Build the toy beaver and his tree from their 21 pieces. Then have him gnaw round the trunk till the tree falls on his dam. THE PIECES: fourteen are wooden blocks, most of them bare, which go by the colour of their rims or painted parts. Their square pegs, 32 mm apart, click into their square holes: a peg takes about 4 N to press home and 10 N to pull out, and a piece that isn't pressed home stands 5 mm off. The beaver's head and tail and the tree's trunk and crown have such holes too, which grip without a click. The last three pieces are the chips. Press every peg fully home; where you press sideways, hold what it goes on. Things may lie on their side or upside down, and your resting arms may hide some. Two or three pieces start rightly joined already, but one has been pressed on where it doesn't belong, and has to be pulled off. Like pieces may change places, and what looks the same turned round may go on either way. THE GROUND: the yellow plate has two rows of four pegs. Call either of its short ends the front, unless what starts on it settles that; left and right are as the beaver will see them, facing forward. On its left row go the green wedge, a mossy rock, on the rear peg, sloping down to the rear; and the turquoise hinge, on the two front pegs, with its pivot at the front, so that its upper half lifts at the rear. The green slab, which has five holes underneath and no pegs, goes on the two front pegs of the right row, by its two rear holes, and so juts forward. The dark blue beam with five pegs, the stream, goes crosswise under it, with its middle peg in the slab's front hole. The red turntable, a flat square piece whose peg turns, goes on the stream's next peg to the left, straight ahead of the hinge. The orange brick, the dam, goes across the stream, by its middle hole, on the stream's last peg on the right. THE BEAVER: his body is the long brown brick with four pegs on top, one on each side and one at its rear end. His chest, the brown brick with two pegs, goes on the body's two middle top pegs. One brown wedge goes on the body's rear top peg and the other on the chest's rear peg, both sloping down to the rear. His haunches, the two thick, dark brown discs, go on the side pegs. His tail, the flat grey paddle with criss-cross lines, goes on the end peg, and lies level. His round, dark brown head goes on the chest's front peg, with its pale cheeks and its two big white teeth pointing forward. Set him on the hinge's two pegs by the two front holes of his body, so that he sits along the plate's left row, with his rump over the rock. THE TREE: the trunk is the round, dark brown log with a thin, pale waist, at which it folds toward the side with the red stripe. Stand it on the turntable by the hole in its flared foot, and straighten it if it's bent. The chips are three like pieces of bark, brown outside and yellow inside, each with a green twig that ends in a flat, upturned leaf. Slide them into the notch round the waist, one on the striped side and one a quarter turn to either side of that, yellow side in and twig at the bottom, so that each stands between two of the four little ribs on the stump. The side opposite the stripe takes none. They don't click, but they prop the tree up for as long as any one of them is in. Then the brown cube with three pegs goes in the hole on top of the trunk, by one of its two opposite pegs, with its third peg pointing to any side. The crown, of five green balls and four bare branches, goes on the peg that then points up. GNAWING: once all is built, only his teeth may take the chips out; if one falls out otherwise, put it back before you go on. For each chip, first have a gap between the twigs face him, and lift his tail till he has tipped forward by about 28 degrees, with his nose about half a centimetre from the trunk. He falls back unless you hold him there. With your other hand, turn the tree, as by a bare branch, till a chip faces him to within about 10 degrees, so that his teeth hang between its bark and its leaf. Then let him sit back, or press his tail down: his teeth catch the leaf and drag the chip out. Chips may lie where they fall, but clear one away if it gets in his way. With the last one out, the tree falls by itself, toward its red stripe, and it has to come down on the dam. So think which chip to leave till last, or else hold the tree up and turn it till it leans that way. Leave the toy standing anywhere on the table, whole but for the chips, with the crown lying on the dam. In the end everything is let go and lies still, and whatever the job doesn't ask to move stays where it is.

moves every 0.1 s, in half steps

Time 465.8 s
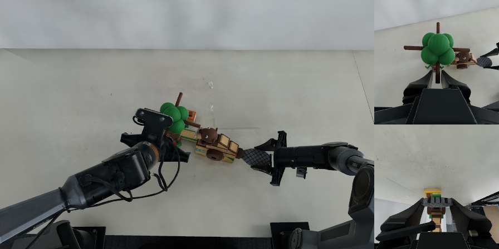C565 R552700312432571518474500403056 L486662313517581556596500471021

L500500500500500500507
hold
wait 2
L498490492
L495478485
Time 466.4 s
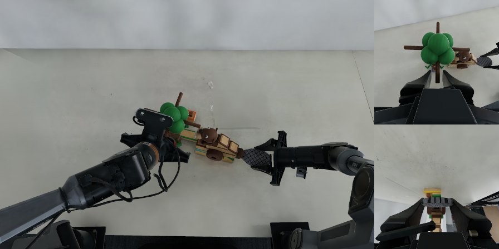C565 R552700312432571518474500403056 L486662312517581556596500471024

L491464476
L487452470500500496500
L488456472496500491500
L489464480495498485500
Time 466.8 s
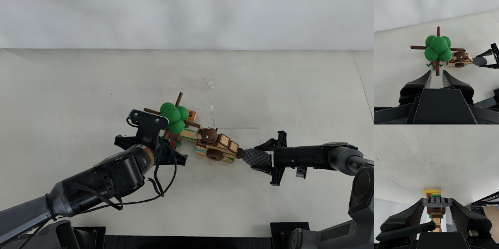C565 R552700312432571518474500403056 L484656309518581556596498471024

L494478487494500490500
L497488494497500494500
L498494496
L497496498
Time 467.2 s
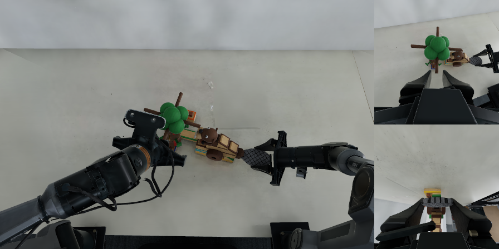C565 R552700312432571518474500403056 L484654307521581555596495472024

L497494498
L497494498
L498496499
hold
hold
